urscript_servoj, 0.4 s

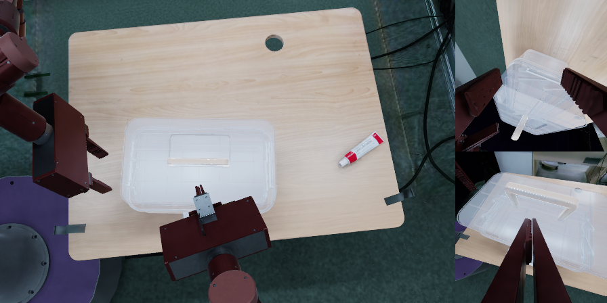R joints 74 70 -52 -95 12 -24 88, 477 -142 222, 9 73 -68, 99 -13 0, 0. L joints -9 93 -28 -108 136 -105 -76, 321 -7 183, 21 -31 -93, 19 94 -27, 73. Camera 474 -259 946, 11 23 -97, 90 -44 0
servoj([1.2995, 1.2282, -0.9158, -1.6621, 0.2096, -0.4156, 1.5332]) # right
rq_move(255) # right
servoj([-0.1592, 1.6170, -0.4877, -1.8772, 2.3687, -1.8341, -1.3207]) # left
rq_move(53) # left

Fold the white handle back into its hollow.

servoj([1.3282, 1.3451, -0.9350, -1.6271, 0.2190, -0.4035, 1.6028]) # right
servoj([-0.2232, 1.6567, -0.4497, -1.8282, 2.3274, -1.8884, -1.2437]) # left
rq_move(57) # left
